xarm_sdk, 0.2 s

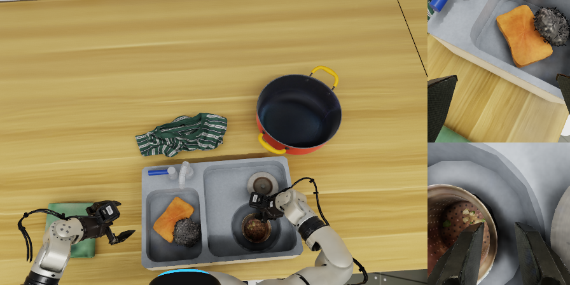R 249 -172 49, 5 44 -90, 94 -31 -10, 25. L 220 188 194, 32 -58 -75, -87 -49 1, 78. Camera 30 -37 1081, 40 -1 -92, -5 -100 -1
right.set_servo_cartesian([248.6, -171.5, 49.4, -173.4, -25.2, 68.7])
right.set_gripper_position(267)
left.set_servo_cartesian([220.3, 187.8, 194.2, 179.0, -41.6, -59.7])
left.set_gripper_position(824)

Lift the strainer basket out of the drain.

right.set_servo_cartesian([244.9, -172.1, 46.2, -173.0, -24.6, 68.9])
right.set_gripper_position(0)
left.set_servo_cartesian([220.2, 187.5, 194.2, 178.9, -41.7, -59.7])
left.set_gripper_position(845)
